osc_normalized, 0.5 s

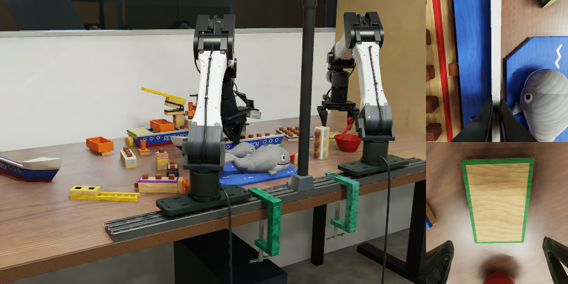R 361 -460 50, 0 0 -100, -44 -90 0, 87. L 366 -45 49, -2 -24 -97, -100 2 1, 7. Camera -784 651 379, 86 -46 -24, -47 -88 0

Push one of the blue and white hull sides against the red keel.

[0.000, 0.000, 0.000, 0.000, 0.000, 0.000, -0.81, 0.040, -0.001, 0.001, 0.000, 0.000, 0.000, 1.00]
